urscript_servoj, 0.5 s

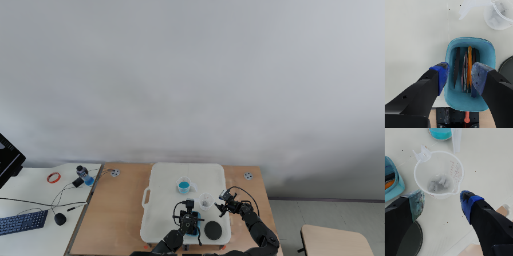R joints 42 48 -68 59 45 35 2, 376 -162 152, 50 63 -59, 79 -62 1, 39. L joints -12 -2 43 94 0 39 70, 297 3 149, 55 -4 -83, -8 -100 -1, 25. Camera -88 14 1238, 70 -1 -72, 1 -100 3
servoj([0.7384, 0.8454, -1.1790, 1.0345, 0.7836, 0.6187, 0.0426]) # right
rq_move(148) # right
servoj([-0.2105, -0.0349, 0.7473, 1.6472, 0.0042, 0.6887, 1.2164]) # left
rq_move(185) # left

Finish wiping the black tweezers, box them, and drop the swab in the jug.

servoj([0.7384, 0.8573, -1.1767, 1.0465, 0.7871, 0.6212, 0.0407]) # right
rq_move(147) # right
servoj([-0.1628, -0.0092, 0.7000, 1.6730, 0.0612, 0.6380, 1.2216]) # left
rq_move(183) # left
